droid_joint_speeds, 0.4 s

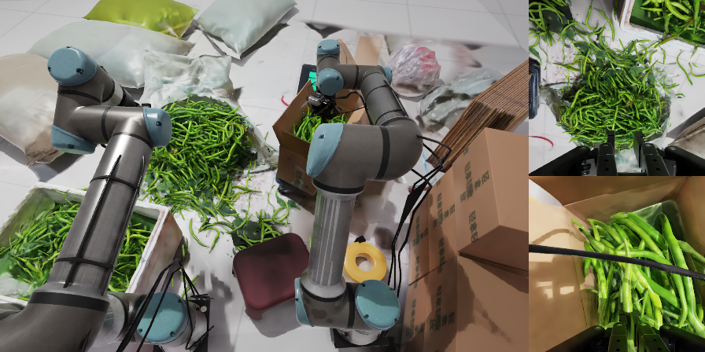R joints 82 -57 70 -99 -97 37, 700 -267 380, -9 -11 -99, 69 71 -14, 9. L joints 84 -105 103 -115 -87 -6, 503 359 621, 45 0 -89, 0 100 0, 25. Camera -136 21 1228, 57 -3 -82, -5 -100 0

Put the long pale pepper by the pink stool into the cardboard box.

[-0.02, 0.06, -0.02, -0.01, -0.02, -0.01, 0.91, 0.00, 0.00, 0.00, 0.00, 0.00, 0.00, 0.72]
